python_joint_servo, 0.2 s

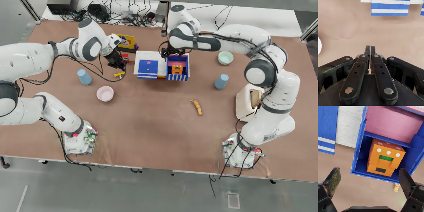R joints 21 27 29 -88 -11 108 36, 453 -50 251, -10 -3 -99, 30 -95 0, 85. L joints -34 -27 -1 -150 -23 133 -21, 328 243 285, 0 -34 -94, 4 -94 34, 0. Camera -292 -4 1190, 40 2 -92, 8 -100 2
right.servo_j([0.366, 0.466, 0.511, -1.536, -0.186, 1.880, 0.633])
right.gripper.move(0.085)
left.servo_j([-0.592, -0.478, -0.022, -2.621, -0.400, 2.325, -0.375])
left.gripper.move(0.000)

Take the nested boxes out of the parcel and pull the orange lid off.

right.servo_j([0.348, 0.627, 0.479, -1.303, -0.084, 1.650, 0.681])
